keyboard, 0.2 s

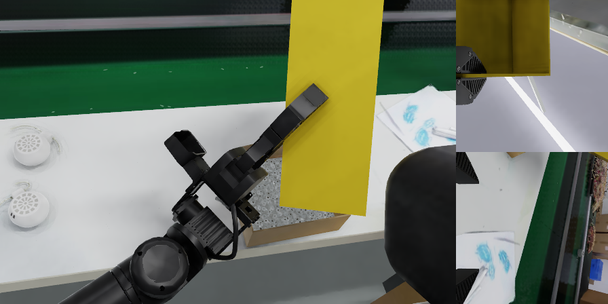R 549 580 452, -46 57 68, 83 0 56, 108. L 154 370 350, 59 -70 40, -40 -69 -61, 4. Camera 712, 10 82 57, 99 -12 0

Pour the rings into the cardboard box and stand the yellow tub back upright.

L> a21 f6 w18 k4 q1 l4 x4
